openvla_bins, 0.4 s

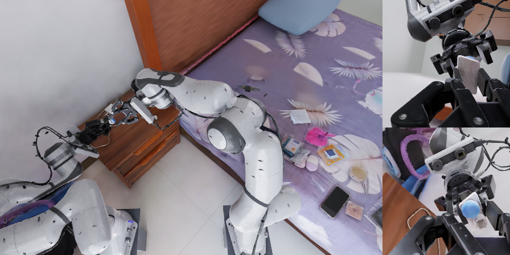R -366 -35 1040, -82 55 15, -53 -63 -57, 51. L -391 -33 1049, 83 -54 -17, 39 32 87, 29. Camera 1135, -1 -51 -86

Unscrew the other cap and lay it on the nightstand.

128 128 128 129 128 128 30 128 128 128 128 128 128 1
